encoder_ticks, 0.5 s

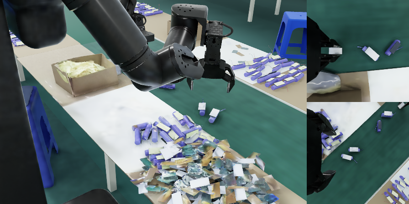R joints -28 -17 44 -90 55 86 87, 465 -168 106, 11 11 -99, 71 -70 0, 107. L joints -47 37 -71 -51 -10 4 -62, 499 315 9, -1 -14 -99, -100 8 0, 22. Camera -246 -875 655, 49 71 -51, 82 -57 0
1729,1857,2546,1028,2673,3028,3039,107,1513,2473,1237,1469,1930,2098,1344,22

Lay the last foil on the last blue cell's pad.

1729,1857,2545,1028,2673,3028,3039,107,1534,2521,1279,1277,1963,2349,1331,15
